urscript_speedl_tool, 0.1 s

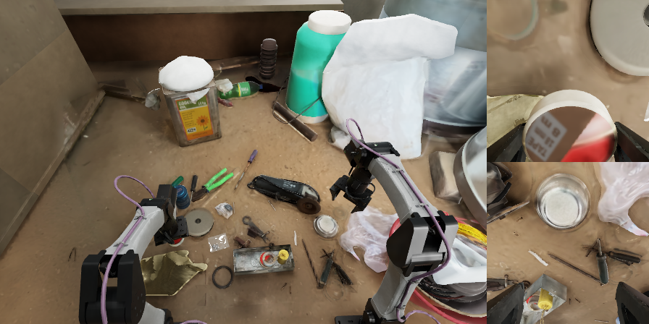R 342 715 411, -8 99 -8, 72 0 -69, 65. L -249 818 338, -3 100 8, 95 0 31, 58. Camera 916, 0 77 64, 100 1 0

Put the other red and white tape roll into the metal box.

speedl(in_tool([0.000, 0.000, 0.000, 0.00, 0.00, 0.00]), a=5) # right
rq_move(71) # right
speedl(in_tool([-0.070, 0.125, -0.006, -0.01, 0.01, 0.16]), a=5) # left
rq_move(107) # left
